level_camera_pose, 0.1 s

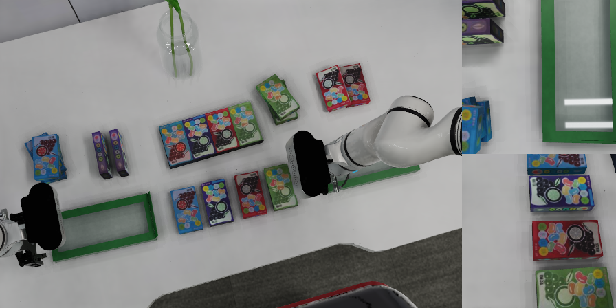R 128 1029 245, -30 95 3, -19 -9 98, 29. L -345 1024 131, 1 99 13, 25 12 -96, 60. Camera 1077, 0 96 27, 100 0 0
R532757311470595503481491598029 L414756283501599513525512404060

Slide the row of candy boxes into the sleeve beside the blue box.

R533758311471596501479493597028 L414757283501599512522512403061
